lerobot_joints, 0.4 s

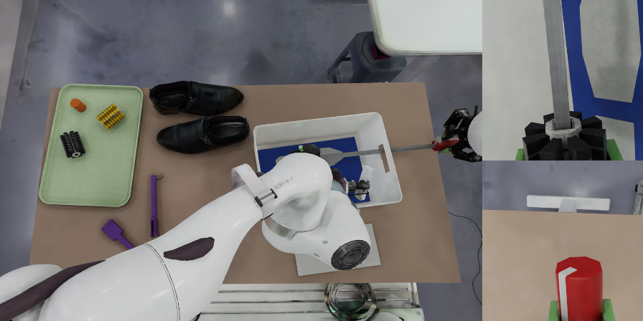R joints -54 4 38 -126 1 129 69, 519 -545 102, 0 5 -100, -99 -11 0, 29. L joints -41 32 -20 -95 67 129 -12, 487 -169 99, 67 3 -74, -74 -7 -67, 49. Camera 305 3 847, 23 -1 -97, -2 -100 0
{"right_j1.pos": -54.1, "right_j2.pos": 4.3, "right_j3.pos": 38.4, "right_j4.pos": -125.9, "right_j5.pos": 1.1, "right_j6.pos": 129.4, "right_j7.pos": 69.2, "right_grip.pos": 35, "left_j1.pos": -41.4, "left_j2.pos": 31.6, "left_j3.pos": -19.5, "left_j4.pos": -95.0, "left_j5.pos": 66.8, "left_j6.pos": 128.6, "left_j7.pos": -12.3, "left_grip.pos": 60}

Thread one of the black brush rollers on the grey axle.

{"right_j1.pos": -54.2, "right_j2.pos": 4.5, "right_j3.pos": 38.4, "right_j4.pos": -125.8, "right_j5.pos": 0.9, "right_j6.pos": 129.5, "right_j7.pos": 69.5, "right_grip.pos": 0, "left_j1.pos": -43.3, "left_j2.pos": 33.4, "left_j3.pos": -19.0, "left_j4.pos": -92.9, "left_j5.pos": 68.6, "left_j6.pos": 127.2, "left_j7.pos": -13.2, "left_grip.pos": 12}
